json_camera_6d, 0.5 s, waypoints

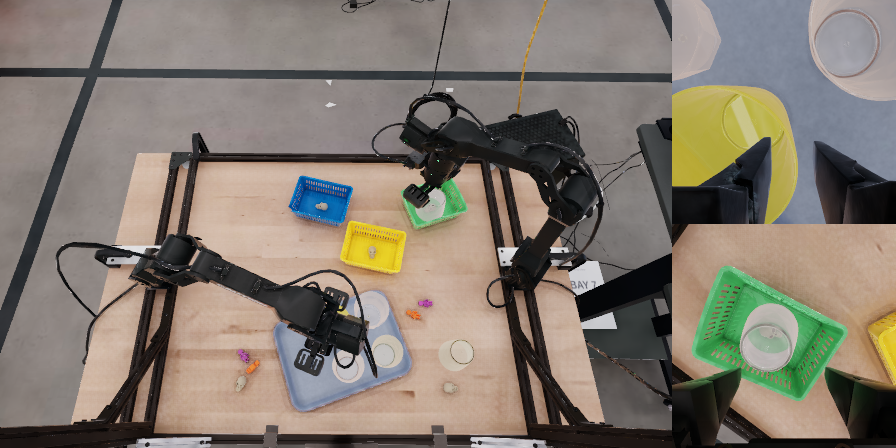R 239 -82 1052, -1 40 91, -70 65 -29, 79. L -17 253 921, 16 42 89, -38 86 -33, 18. Camera 1030, 1 -41 -91
{"right": {"position": [0.239, -0.082, 1.052], "rotation": [0.711, 0.646, -0.279, -0.703, 0.648, -0.293], "gripper": 0.079}, "left": {"position": [-0.017, 0.253, 0.921], "rotation": [0.912, 0.281, -0.297, -0.375, 0.865, -0.333], "gripper": 0.018}}

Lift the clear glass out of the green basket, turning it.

{"right": {"position": [0.261, -0.074, 1.068], "rotation": [0.713, 0.645, -0.274, -0.701, 0.650, -0.294], "gripper": 0.079}, "left": {"position": [-0.017, 0.248, 0.907], "rotation": [0.911, 0.263, -0.318, -0.367, 0.868, -0.333], "gripper": 0.019}}
